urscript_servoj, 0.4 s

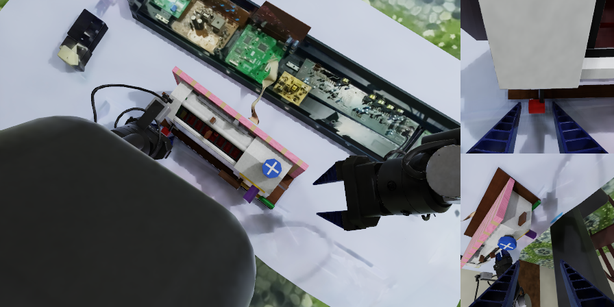R joints -50 -67 52 -95 -106 79 -7, 278 -189 248, -28 38 -88, -79 -61 -2, 55. L joints 16 22 -28 -106 -9 46 59, 250 192 28, 53 -5 -85, -10 -100 0, 44. Camera 145 -71 989, 15 10 -98, 54 -84 0
servoj([-0.8775, -1.1657, 0.9008, -1.6554, -1.8496, 1.3751, -0.1170]) # right
rq_move(120) # right
servoj([0.2858, 0.3870, -0.4965, -1.8497, -0.1582, 0.8005, 1.0229]) # left
rq_move(147) # left

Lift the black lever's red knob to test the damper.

rq_move(117) # right
servoj([0.2799, 0.3880, -0.4951, -1.8383, -0.1474, 0.7905, 1.0225]) # left
rq_move(255) # left
